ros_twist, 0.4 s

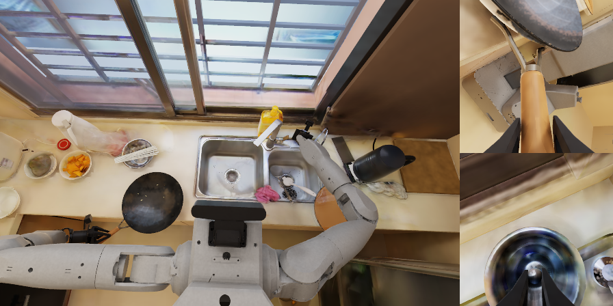R 699 -429 44, 51 -24 -83, -42 -91 1, 13. L 90 587 86, 14 -90 -42, -50 -43 75, 29. Camera 76 2 1281, 37 0 -93, 4 -100 1

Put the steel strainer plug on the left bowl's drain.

right_twist: {linear: {x: 0.003, y: -0.001, z: 0.004}, angular: {x: 0.00, y: -0.01, z: 0.00}}
right_gripper: {position: 0.000}
left_twist: {linear: {x: -0.002, y: -0.005, z: -0.035}, angular: {x: -0.01, y: -0.01, z: 0.01}}
left_gripper: {position: 0.000}
